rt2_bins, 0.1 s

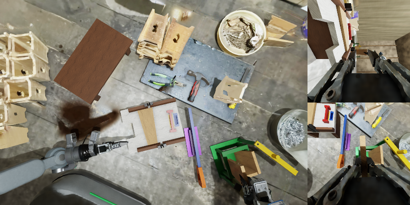R 364 -444 260, 33 18 -92, 64 -76 8, 12. L 281 32 198, 59 -81 0, 0 0 100, 35. Camera 423 -39 1003, 8 4 -100, 41 -91 0

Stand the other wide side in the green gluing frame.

0 129 127 127 128 128 128 255 128 127 128 128 128 128 164
